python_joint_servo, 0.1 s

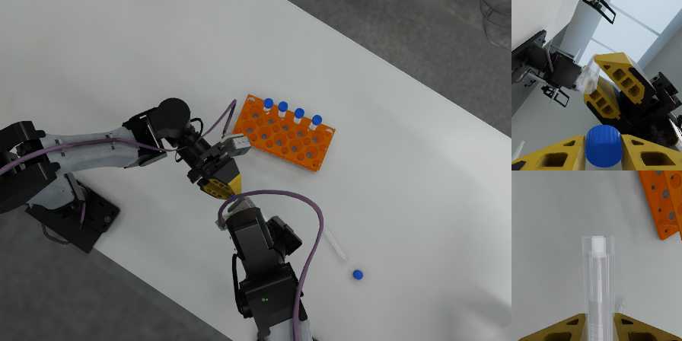R joints 55 78 68 -64 13 -25, 192 -100 171, 34 11 -93, 92 -23 31, 13. L joints -30 95 36 49 74 -111, 212 2 185, -25 -97 -4, 48 -16 86, 20. Camera 211 -50 971, 8 5 -100, 55 -84 0
right.servo_j([0.960, 1.356, 1.191, -1.109, 0.219, -0.428])
right.gripper.move(0.013)
left.servo_j([-0.532, 1.655, 0.632, 0.852, 1.289, -1.938])
left.gripper.move(0.020)

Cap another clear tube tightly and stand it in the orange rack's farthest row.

right.servo_j([0.959, 1.313, 1.193, -1.069, 0.191, -0.438])
right.gripper.move(0.000)
left.servo_j([-0.542, 1.659, 0.634, 0.849, 1.254, -1.930])
left.gripper.move(0.007)
